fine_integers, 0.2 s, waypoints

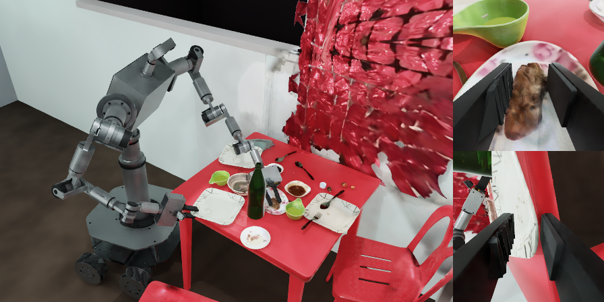R 310 -293 29, 61 63 -48, -32 -36 -88, 27. L 632 -91 21, 58 -58 -57, -71 -70 -2, 36. Camera 893 -1480 1259, -28 78 -56, 94 34 0
31006,-29285,2907,-19613,7703,-4836,2706,63203,-9118,2144,23129,-9883,12251,3614

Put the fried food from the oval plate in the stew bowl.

31028,-29297,2925,-19619,7691,-4843,2576,63203,-9127,2157,23105,-9878,12265,3118
